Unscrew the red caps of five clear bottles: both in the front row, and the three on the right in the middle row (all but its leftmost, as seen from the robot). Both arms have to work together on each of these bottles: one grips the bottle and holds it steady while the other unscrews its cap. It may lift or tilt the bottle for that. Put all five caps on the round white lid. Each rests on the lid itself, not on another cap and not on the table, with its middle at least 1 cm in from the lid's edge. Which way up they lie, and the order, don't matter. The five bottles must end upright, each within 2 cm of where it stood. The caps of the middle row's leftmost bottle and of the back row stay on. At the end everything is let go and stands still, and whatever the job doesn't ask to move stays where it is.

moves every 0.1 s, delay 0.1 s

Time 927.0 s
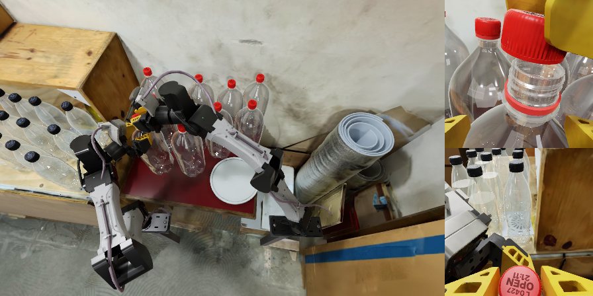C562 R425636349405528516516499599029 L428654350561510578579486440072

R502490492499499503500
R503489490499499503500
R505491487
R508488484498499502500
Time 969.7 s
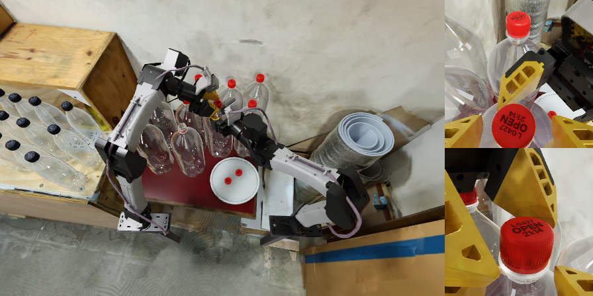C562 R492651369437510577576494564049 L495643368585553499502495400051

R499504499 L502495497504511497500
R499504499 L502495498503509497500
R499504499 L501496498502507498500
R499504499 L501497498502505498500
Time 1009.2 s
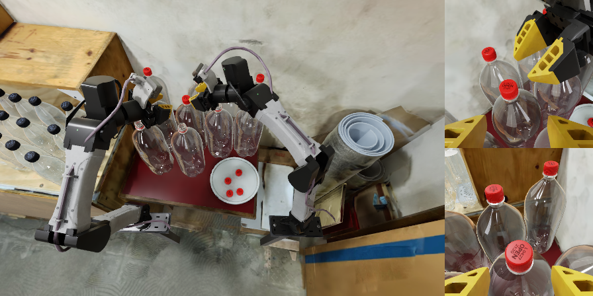C562 R471635372415541532536501593045 L454626358565540564566511426049

L522520533499529499515
L523511531502529498509
L519503521503523497508
L515500515503518497500
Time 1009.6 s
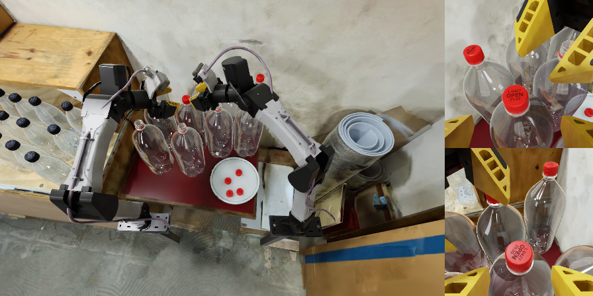C562 R471635372415541533536501593045 L459635370578543545547508412067

L509497506502512498500
L506495503502508498500
L504496502501505498500
L503498503500504498500
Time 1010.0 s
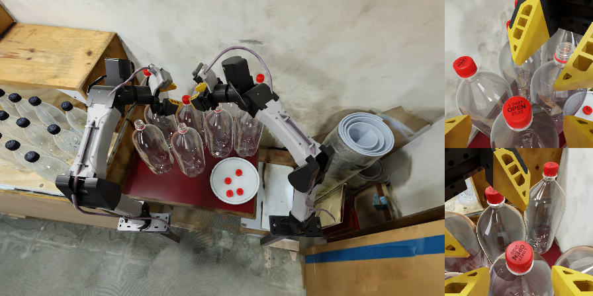C562 R471635372415541533536501593045 L461635372582542538538510408070

L503499503499503498500
L503499504499502498500
L502500503498502498500
L501500502
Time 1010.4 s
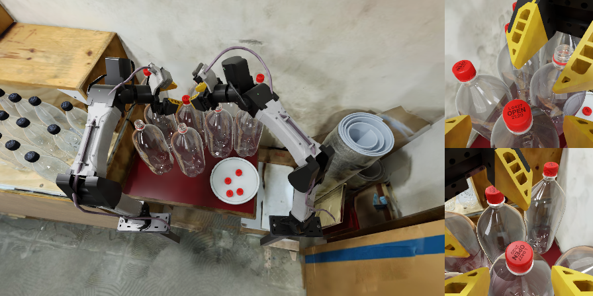C562 R471635372415541533536501593045 L462634372584541537536510407070

hold
hold
hold
hold
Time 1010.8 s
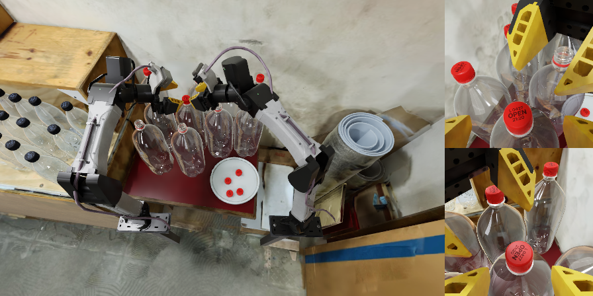C562 R471635372415541533536501593045 L462634373584540535535508407070

hold
L505504502
L511507503499499500500
L518516506
L522529506496497501500
R496503501 L516543503494497501500
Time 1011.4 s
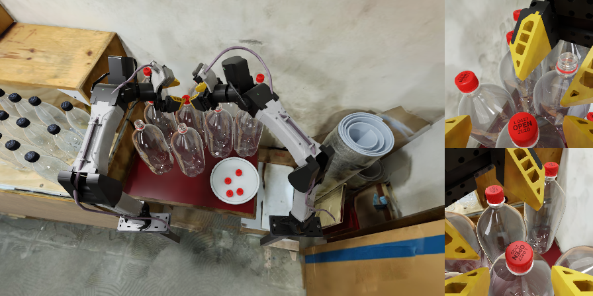C562 R471635372415541533536501593045 L465634375585538536534512407070

R492505503 L508547500494496501500
R484511506 L502542496495497501500
R478517510 L502533493497498501500
R479523511 L502521492
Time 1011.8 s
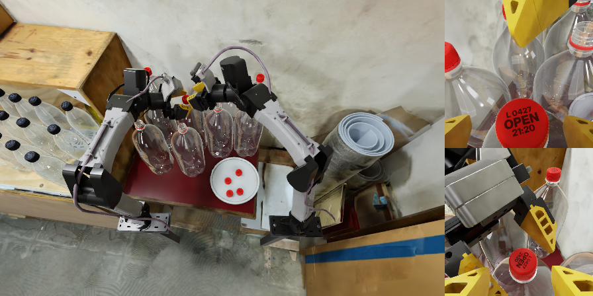C562 R469634371414539532534500594045 L467649377584540536536508407070

R483524512498502499500 L502514491
R489518511499503500500 L503509492500498501495
R493515509499503499500 L503507492500498501495
R496517507497503498500 L503507493499498501495
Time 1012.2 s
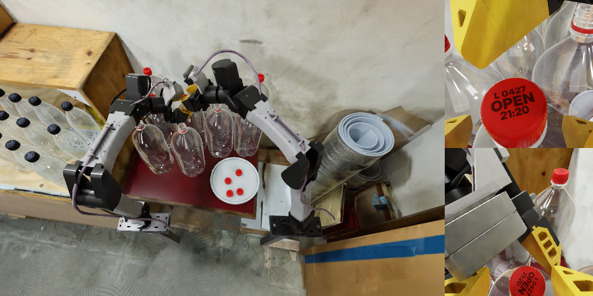C562 R463637373413538531533499594045 L467652376585539536536508407067

R497519506497503497500 L502508494499498501495
R498518506497503497500 L502508495499498501495
R498517506497502498500 L501508495499498502495
R498517506497502498500 L501508495498498502495
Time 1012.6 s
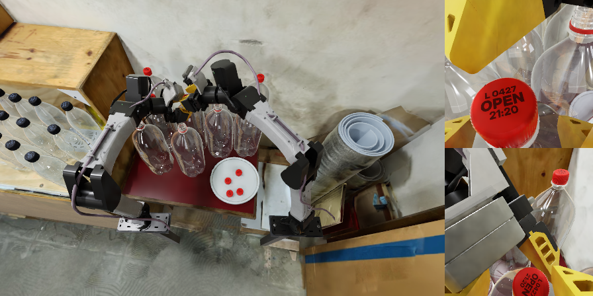C562 R463638373413538531534499594045 L468652376585539536536509407061

R499517506497502498500 L501508495499499502495
R499517506497502497500 L501508495499499502495
R499515504498502497500 L501508495499498502495
R500511503 L501508496499498502495
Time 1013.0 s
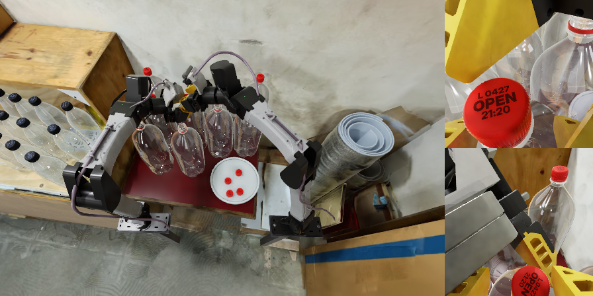C562 R462640374413539532535500594045 L468652375585539536536509407055

R501505501 L500507499498498501495
L500507501498499501495
L500507501498499501508
L500507501
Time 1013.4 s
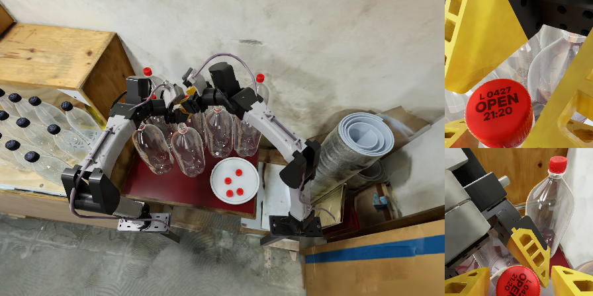C562 R462642375415540533536501593045 L468652375584539537536510407052

L500507501
L500506501
L500506501
L500506501
L500506501
L500506501
L500505501
L500506501
L500505501
L500505501
L500505501
R500499499500500500494 L500505501
R500499499500500500494 L500505501
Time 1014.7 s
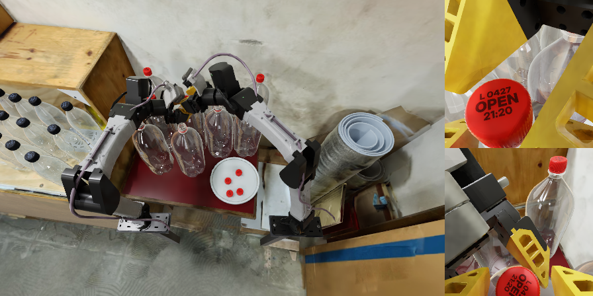C562 R462642375415540533536501593043 L468652374584539537536510407052

R500499499500500500488 L500505501
R500499500499500501488 L500505501
R500499499499500501488 L500505501
R501499500499500501489 L500506501
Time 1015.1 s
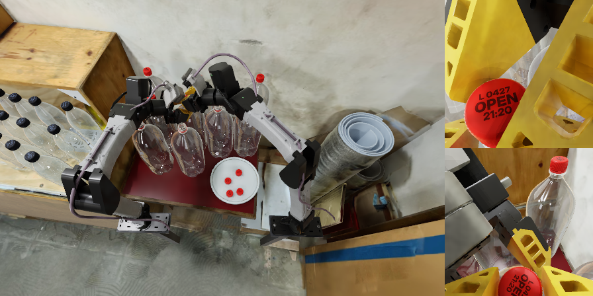C562 R462642375414540532536501593030 L468652374584539537536510407052

R502500501500498500494 L500505501
R503500502501496500494 L500505501
R502500500501490500494 L500505501
R500500497501483501504 L500505501
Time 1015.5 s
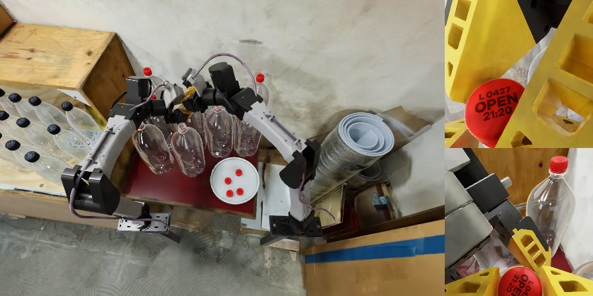C562 R462642374414541532535501594030 L468652374584539537536510407052

R499499498500480501500 L500505501
R499499498500479501500 L499505501
R499499499501481502500 L499505501
R499499499501483502500 L499505501
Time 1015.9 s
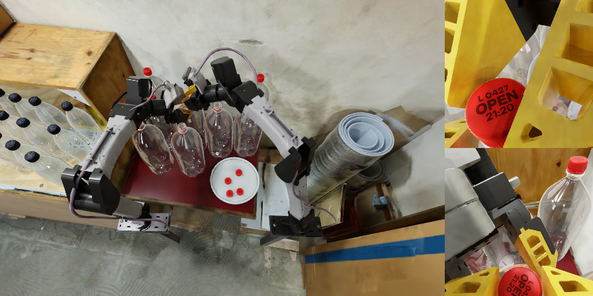C562 R462642374411542517520501598030 L468652374584539537536510407052

R500499500501487502500 L499505501
R500500501501491502500 L499505501
R500499501501494502518 L499505501
R500498501501496502518 L499505500
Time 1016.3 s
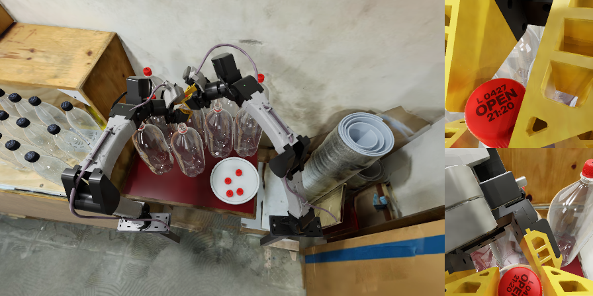C562 R462642374409541508510502600033 L468652375584539537536510407052

R500497501501498502513 L499505501
R499496500 L499505501
R499495500500502501505 L499505501
R500495499500505501500 L499505501
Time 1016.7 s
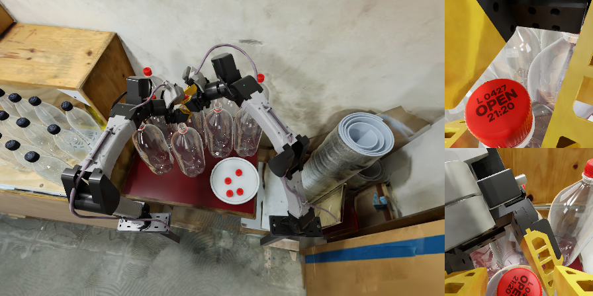C562 R462642374409541508509501600049 L468652375584539537536510407052

R502495501500511501505 L499505501
R504491499500514500500 L499505501
R504487495500515500495 L499505501
R503487495500515501494 L499505501
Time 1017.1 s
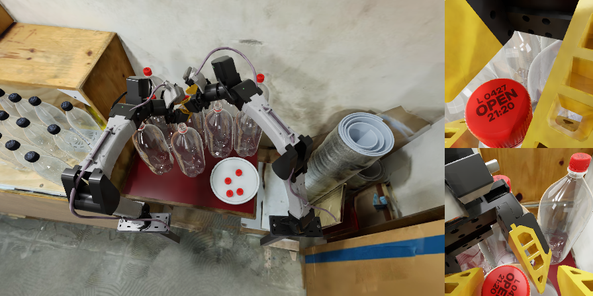C562 R462644376411541517519501598053 L468652375584539537536510407052

R503489495500512501494 L500505501
R503490495500510501500 L500505501
R502491496501506501500 L499505500
R502491496501503501500 L499505501
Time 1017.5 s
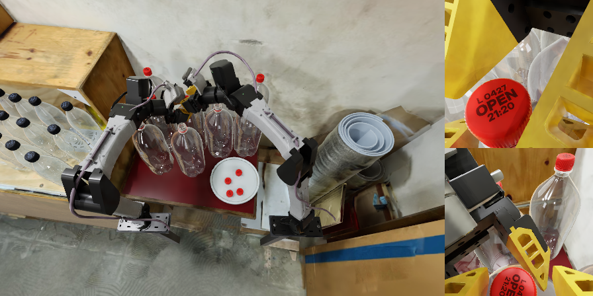C562 R462643376413542528531501595046 L468652375584539537536510407052

R502491495 L499505501
R501491495 L500505501
R501491495 L500505501
R501491495 L499505501
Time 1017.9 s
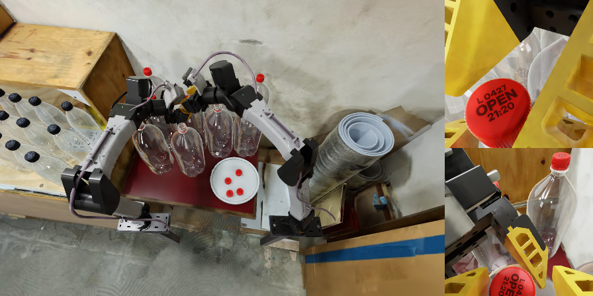C562 R462643376414542529533501594046 L468652375584539537536510407052

R501492496 L499505500
R502493497 L500505501
R502495500 L500505501
R501497501 L499505501
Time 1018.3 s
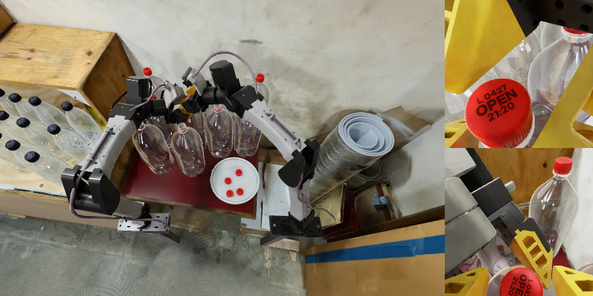C562 R462641374414541529532500595046 L468652375584539537536510407052

L499505501
L499505501
L500505501
R501501501 L500505501
R500502501 L499505501
R500503500500500500494 L499505501
R500505500499500500494 L500505501
